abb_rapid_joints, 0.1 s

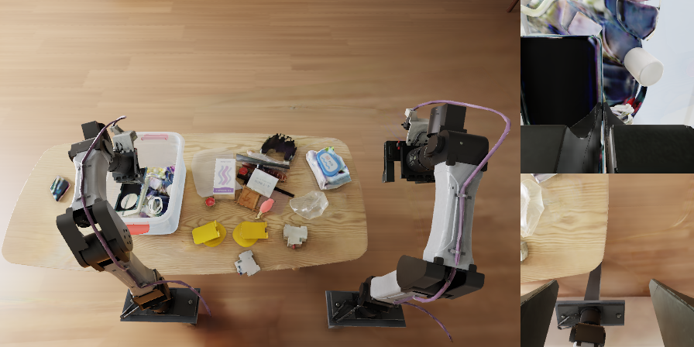R joints -12 86 110 -87 -5 -11, 278 -360 302, 45 -1 -89, -1 -100 0, 87. L joints 23 99 87 -59 19 15, 346 408 154, 41 -18 -89, 5 -97 22, 2. Camera -129 11 961, 53 1 -85, 2 -100 0
T_ROB_R: MoveAbsJ [-12.2,86.3,109.7,-86.8,-5.3,-10.6], vmax, fine, tool0;
T_ROB_R: g_MoveTo 87.0;
T_ROB_L: MoveAbsJ [23.5,98.8,87.1,-59.4,19.2,14.7], vmax, fine, tool0;
T_ROB_L: g_MoveTo 1.9;

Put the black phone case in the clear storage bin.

T_ROB_L: MoveAbsJ [24.2,101.4,83.6,-57.1,20.2,15.2], vmax, fine, tool0;
T_ROB_L: g_MoveTo 0.0;
